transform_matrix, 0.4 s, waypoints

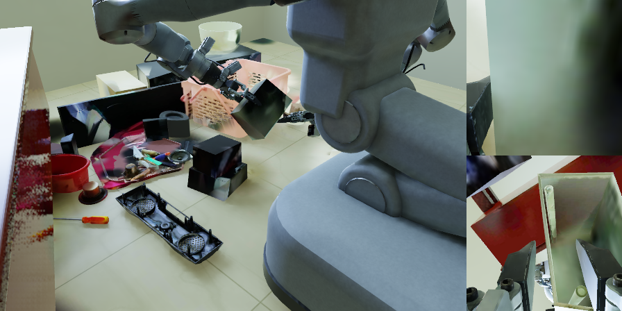R 293 -132 222, 27 96 3, -86 22 47, 30. L 326 -32 301, -52 -61 -60, -85 28 45, 74. Camera -424 737 780, 63 -57 -53, -67 -74 0
right matrix: -0.443 -0.856 0.266 0.293 0.147 0.223 0.964 -0.132 -0.884 0.466 0.027 0.222; gripper: 0.030
left matrix: 0.106 -0.847 -0.521 0.326 -0.744 0.280 -0.607 -0.032 0.660 0.452 -0.600 0.301; gripper: 0.074

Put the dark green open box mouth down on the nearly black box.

right matrix: -0.444 -0.856 0.266 0.292 0.147 0.223 0.964 -0.133 -0.884 0.467 0.027 0.220; gripper: 0.031
left matrix: -0.363 -0.838 -0.407 0.365 -0.740 0.525 -0.421 0.017 0.567 0.148 -0.811 0.313; gripper: 0.033
